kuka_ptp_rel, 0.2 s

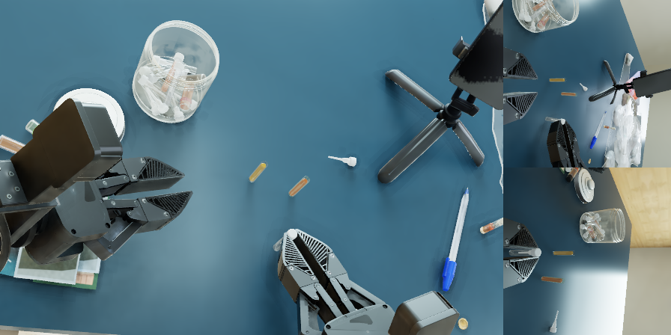R joints 31 -19 25 -128 -3 20 -9, 354 -51 43, 85 34 -41, 37 -93 0, 9. L joints -5 72 -38 -123 45 8 -16, 375 105 104, 40 -79 -47, -89 -46 0, 16. Camera 116 226 703, 43 -29 -86, 1 -94 33

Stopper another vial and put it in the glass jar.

R: PTP_REL {A1 -0.24, A2 -0.01, A3 -0.14, A4 -2.14, A5 0.01, A6 0.67, A7 0.15}
R: GRIP(0.0)
L: GRIP(15.4)
